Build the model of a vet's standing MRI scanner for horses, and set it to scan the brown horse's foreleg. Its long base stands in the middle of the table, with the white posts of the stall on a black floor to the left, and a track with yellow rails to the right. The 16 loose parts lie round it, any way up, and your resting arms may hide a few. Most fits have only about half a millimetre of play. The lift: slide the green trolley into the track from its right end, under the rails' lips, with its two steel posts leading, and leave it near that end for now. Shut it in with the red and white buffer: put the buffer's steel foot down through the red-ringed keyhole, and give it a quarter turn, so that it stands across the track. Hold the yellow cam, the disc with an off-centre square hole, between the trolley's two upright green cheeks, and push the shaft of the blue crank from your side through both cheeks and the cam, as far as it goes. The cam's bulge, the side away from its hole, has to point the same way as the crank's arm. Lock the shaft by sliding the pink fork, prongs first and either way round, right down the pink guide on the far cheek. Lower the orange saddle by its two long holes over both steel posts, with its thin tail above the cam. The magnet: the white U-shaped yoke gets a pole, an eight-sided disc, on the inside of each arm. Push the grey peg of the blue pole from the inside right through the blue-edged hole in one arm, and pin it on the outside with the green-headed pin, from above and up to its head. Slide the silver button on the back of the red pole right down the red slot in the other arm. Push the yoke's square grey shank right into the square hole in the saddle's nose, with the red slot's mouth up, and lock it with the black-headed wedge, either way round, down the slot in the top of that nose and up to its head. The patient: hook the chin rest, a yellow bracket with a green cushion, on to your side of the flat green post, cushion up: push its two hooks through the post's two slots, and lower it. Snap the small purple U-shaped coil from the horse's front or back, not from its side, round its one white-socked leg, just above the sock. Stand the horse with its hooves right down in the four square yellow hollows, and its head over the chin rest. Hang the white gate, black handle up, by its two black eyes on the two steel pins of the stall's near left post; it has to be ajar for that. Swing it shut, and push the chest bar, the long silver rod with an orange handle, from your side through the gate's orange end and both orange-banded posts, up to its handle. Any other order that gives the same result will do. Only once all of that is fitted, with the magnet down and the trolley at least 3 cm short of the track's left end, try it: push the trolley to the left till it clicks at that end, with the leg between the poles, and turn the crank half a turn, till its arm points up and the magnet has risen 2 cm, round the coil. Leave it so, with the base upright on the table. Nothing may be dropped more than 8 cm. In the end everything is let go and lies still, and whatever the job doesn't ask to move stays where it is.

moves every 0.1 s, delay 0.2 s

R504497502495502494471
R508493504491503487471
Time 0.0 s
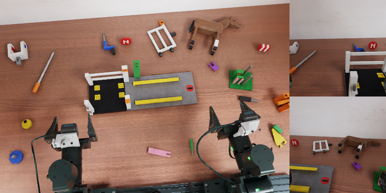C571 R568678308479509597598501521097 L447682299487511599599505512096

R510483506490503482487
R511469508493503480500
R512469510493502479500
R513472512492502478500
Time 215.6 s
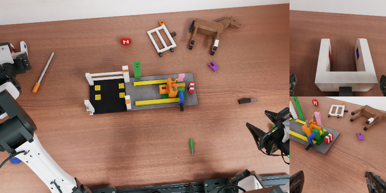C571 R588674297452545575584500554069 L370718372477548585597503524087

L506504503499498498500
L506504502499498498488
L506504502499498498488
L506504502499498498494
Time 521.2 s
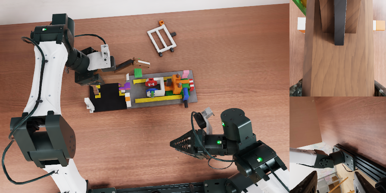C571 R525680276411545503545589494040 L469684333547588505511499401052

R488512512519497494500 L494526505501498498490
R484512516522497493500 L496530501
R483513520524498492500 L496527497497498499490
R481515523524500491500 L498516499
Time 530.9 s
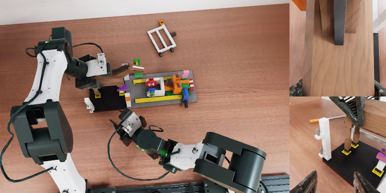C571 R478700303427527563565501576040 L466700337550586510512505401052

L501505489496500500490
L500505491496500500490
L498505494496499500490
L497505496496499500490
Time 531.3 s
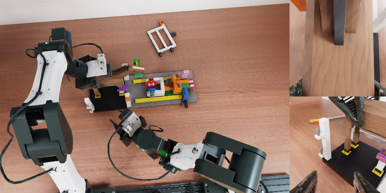C571 R478700303427527563565501576040 L466700336550586510511506401052

L498506498496499500490
L499506499496500500490
L499506499497500500490
L499506498
L499506497
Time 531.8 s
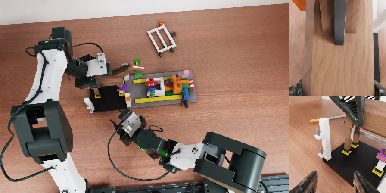C571 R478700303427527563565501576040 L466700337550586509511504401052

L499506497
L500506497
L499506497
L499506497
L499505497
L500506497
L499506497
L499506497
L499506497
L500505497
L499499499499500500490
L499493501501500500490
L499490501
L499487500
L500489500500500500490
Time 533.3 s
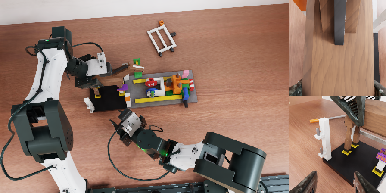C571 R478700303427527563565501576040 L466700337550586508511503401052

L501490500500500500490
L500492501
L500493501502500501490
L500493501
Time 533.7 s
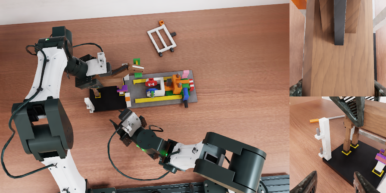C571 R478700303427527563565501576040 L466701336550586506511500401052

L500493501
L499493501
L499493501
L499493501
L499493501
L499493501
L499493501
L499494501
L499494501
L499494501
L499494501
L499494501
L498497501
L498500501
L498503501501501501490
L498505501
L499505501
L499505501
L499505500
L499506500
L499506500
L499507500
L499507500
L499506499
L499505499
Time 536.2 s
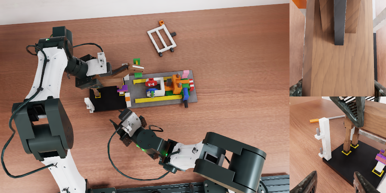C571 R478700303427527563565501576040 L466701336550586506511500401052

L499505499
L499504499
L499504499
L500504499
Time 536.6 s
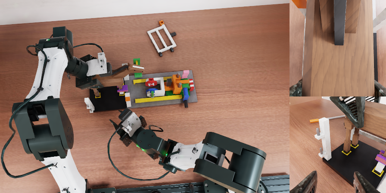C571 R478700303427527563565501576040 L466701336550586506511501401052

L500503499
L500503499
L500503499
L500503499
L500503499
L500503499
L500503499
L500503499
L500503499
L500503499499501500514
L500503499499501500512
L500502500499500500508
L503497503
L503495503500498497500
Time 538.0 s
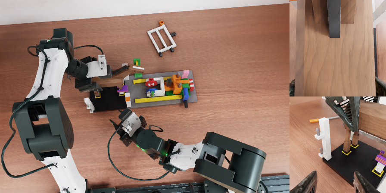C571 R478700303427527563565501576040 L465703335548588504509500400063

L503495504500498497500
L503495504501498498500
L503495505501498498500
L502495504
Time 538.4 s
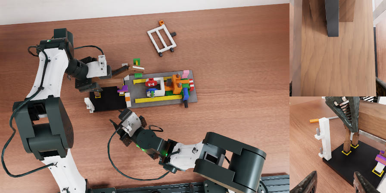C571 R478700303427527563565501576040 L465704335548588504509500400063

L501495503
L500496503
L500498502
L500498501
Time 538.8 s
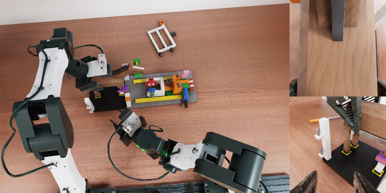C571 R478700303427527563565501576040 L465703336549587505510500401063

hold
hold
R510488487493502502540 L497488500
R520476475487503505540 L494476499500500500500
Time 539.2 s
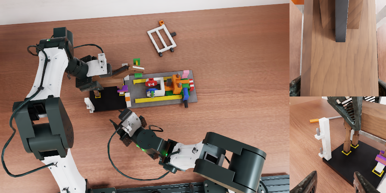C571 R478700303427527563565501576040 L465702336549587505510500401063

R530462474484506509528 L492470500501499500500
R537460483484510510511 L490469500502498501500
R534476492486510507505 L491475499
R528485510489510503500 L490475494503494502500
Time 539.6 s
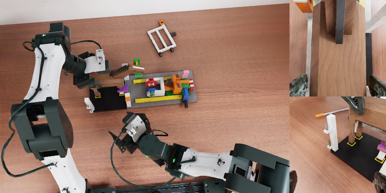C571 R484695296428536559565509575087 L465696336550587504511498401063

R525492526490510497500 L488474489503490504500
R524489538491510494500 L486468483503486505500
R511477530496507501500 L489475484502489505500
R508473530498505502500 L488480482501488505500
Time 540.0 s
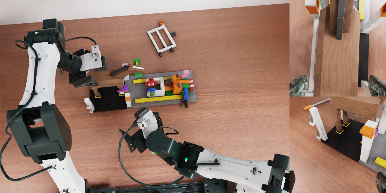C571 R494694299437550560574514566089 L463689335549587508517499401063

R513479533496504499500 L487485479500486506500
R518480540496505497500 L485483476500483506500
R510481529498502499500 L487484481501487505500
R511485527498501498500 L488485481501486505500
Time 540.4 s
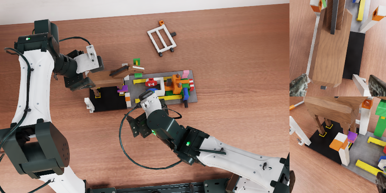C571 R498690310444556561579515559089 L460682331544588515529502404063

R515490530496501496500 L487489479501485505500
R521489538495502494500 L486487475501483505500
R513490528497501497500 L488488480501487505500
R514489526498500498500 L489490480501486504500
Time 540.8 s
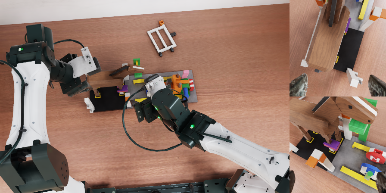C571 R503686320450562560583514554089 L458677326539589522541505409063

R520491527496500497500 L488493478501485504500
R526490534495501496500 L487492474501483504500
R517490526498500498500 L488492480501486504500
R517490523497499499500 L489494480502486503500
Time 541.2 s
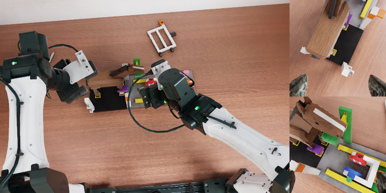C571 R510684329455568557585513551089 L456673320533590529552508415063

R523491524495500498500 L488498479501484503500
R530490531495501498500 L487496474501482503500
R521490524 L489496480501486503500
R521492522497500499500 L489498481502486503500
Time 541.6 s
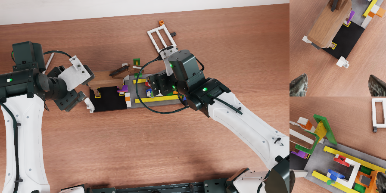C571 R517682337459574554587514548089 L455669315528589536563511423063

R525494522495500499500 L488501480502485502500
R532493529495501499500 L487501475502482502500
R523493521 L489500481502486502500
R522496521498500500500 L490501481502486502500
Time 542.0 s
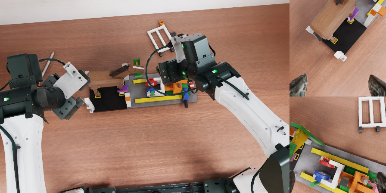C571 R525680345462578550589515544089 L453667309522588542573514433063

R526499523496500500500 L489504480502484502500
R532501529495501499500 L488504477502482502500
R524501522497501500500 L489503482502486502500
R516508522498499499500 L489505483502485501500
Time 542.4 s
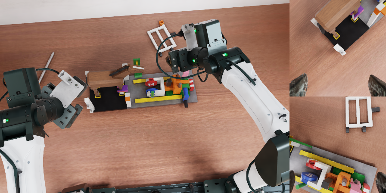C571 R534680352464581547590516541089 L452665304516586548581517443063

R513516525497499497500 L488508481502484500500
R514523529497499496500 L488507478503482500500
R508530526498499494500 L488506478505481500500
R498532522499499494500 L488508479504481500500
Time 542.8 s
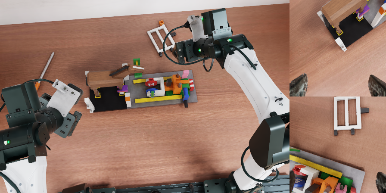C571 R538684361467583544591515539089 L450665299510584554588518455063

R492533522501498493500 L487510479504481500500
R493522517502499494500 L488510486502485500500
R490523514502498493500 L488510486502485500500
R489525516503498493500 L488512485503484499500
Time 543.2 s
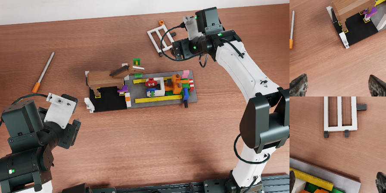C571 R538695367470586540591513540089 L449665293503580561594519471063

R486532518503498492500 L487512482504482499500
R492527512502499493500 L489510486503486500500
R493525510502499493500 L488513486504483499500
R493522512503500494500 L486516484505481498500
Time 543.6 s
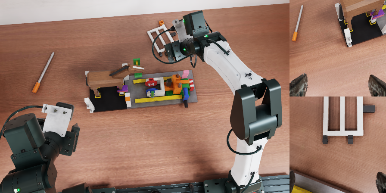C571 R533705371474588540590507542089 L447665289497576565597518484063

R494519510503500495500 L487516485503483498500
R497513506502500496500 L486514485505481497500
R501504505502500497500 L485516484507479496500
R503501504 L486515486506482497500
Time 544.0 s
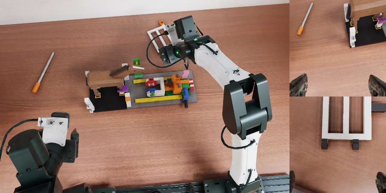C571 R529712372477588541590503544089 L446667284490571570599515498063

R502501504 L486514488506483497500
R502501504 L487515490506483497500
R502501504 L487516489506484498500
R502501503 L488513491504487499500
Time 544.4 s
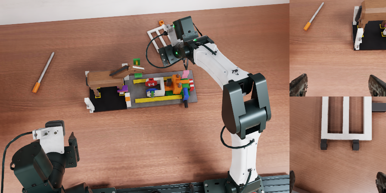C571 R530712373478588542590502543089 L444669281483565574598510514063

R501501502 L489512493503488499500
L489512494504488499500
L488513493504487498500
L488514493505488498500
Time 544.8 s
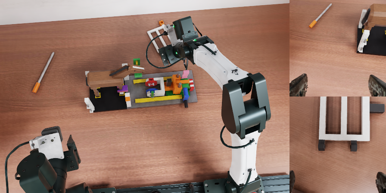C571 R530713373479588542590500544089 L442671279477561576597505525063

L489513494504489499500
L491511495502492500500
L493509497500494500500
L493508498500495501500
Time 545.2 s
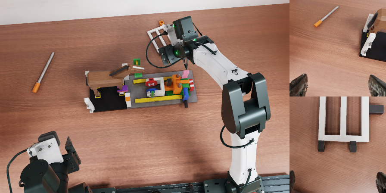C571 R530712374479588543590500544089 L441673277472558577594501533063

L493508498499496502500
L493508498499496502500
L494508499499496502500
L495506499499497502500
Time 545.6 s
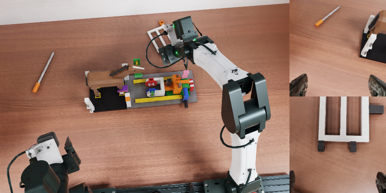C571 R530712374479588543590500544089 L441674277471558577593499535063

L496503499
L497501499
hold
hold
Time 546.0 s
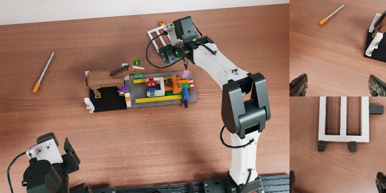C571 R530712374479588543590500544089 L439675276468558575592501539063

hold
R498510505
R495519510
R497519507
R497519505498501500500
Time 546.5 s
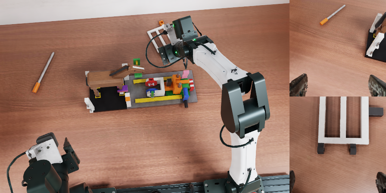C571 R529713375479587544590500544089 L439675276468558575592501539063

R496514507
R496509507
R497511504
R497511504
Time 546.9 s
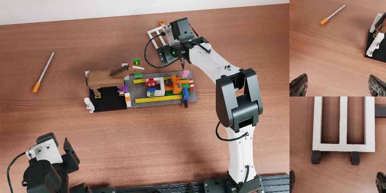C571 R528720378479588543590500544089 L439675276468558575592501539063

R497509503
R497509502
R497507502
R497507503
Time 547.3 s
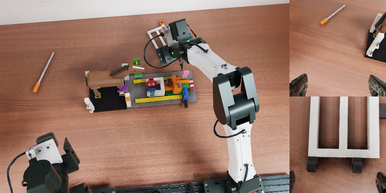C571 R528723379479588543590500544089 L439675276468558575592501539063

R497507503
R497508503
R497506502
R498504500
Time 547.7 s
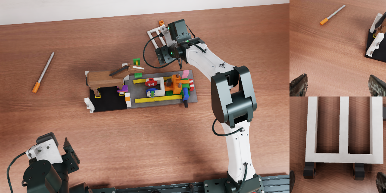C571 R527725381479588543590500544089 L439675276468558575592501539063

R498501499
R498500499499501500489
R498500499499501500489
R499501499499501500494
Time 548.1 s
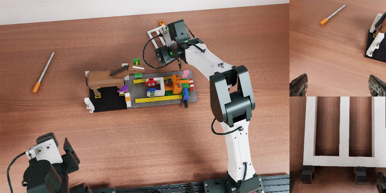C571 R527726381479588543590500544087 L439675276468558575592501539063

R500503497
R501503497
R501502497
R501501499500500500491
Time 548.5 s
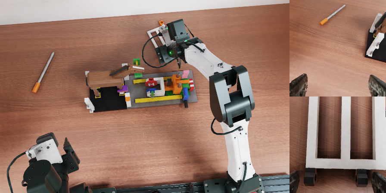C571 R526726381479588543590500543079 L439675276468558575592501539063

R501501499500500500491
hold
hold
hold
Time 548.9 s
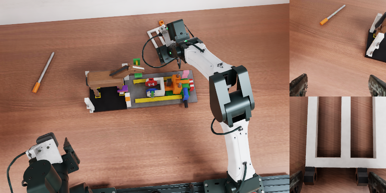C571 R526726381479588543590500543071 L439675276468558575592501539063

hold
R501501499500500500480
R501501499500500500480
R501501498499500500487
R501502498499500500487
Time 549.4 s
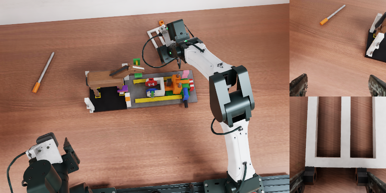C571 R526726381479588543590500543064 L439675276468558575592501539063

R500501499500500500487
R500501499
R501501498
R501501498
R501501498
R501501498
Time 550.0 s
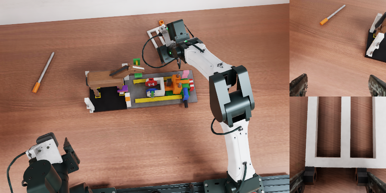C571 R526726381479588543590500543064 L439675276468558575592501539063

R501501498
R501501498
R501501498
R501501498
R501501498
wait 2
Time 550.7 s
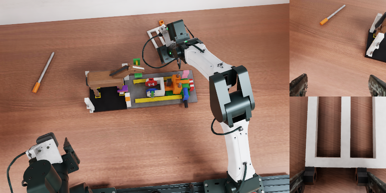C571 R526726381479588543590500543064 L439675276468558575592501539063

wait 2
R500488500
R500476501
R498461498503496500490
R495450497507491501490
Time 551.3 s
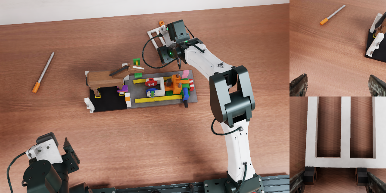C571 R527726380480588542590500543064 L439675276468558575592501539063

R492444496510488501490
R490434496513485502490
R489429494515483502490
R488430490515481502490
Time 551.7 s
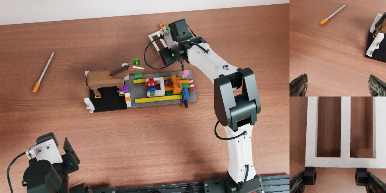C571 R529720375481590539588498548064 L439675276468558575592501539063

R488433487515481502490
R488436484515480502490
R488440483514480501490
R488440482515480501490
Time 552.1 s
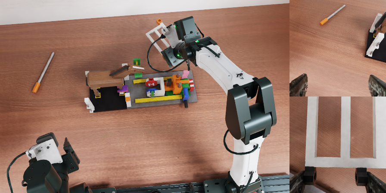C571 R529706369475587543580494560064 L439675276468558575592501539063

R489441479516479501490
R490445479515481501490
R491446478516480501490
R492448475516480501490
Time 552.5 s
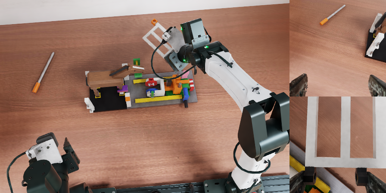C571 R529695360469584545569487572064 L439675276468558575592501539063

R492452477516481501490
R491452475517480501490 L506500503496505500471
R490454472518479500490 L511500505491510500471
R490459478516481501490 L511499505491510500487
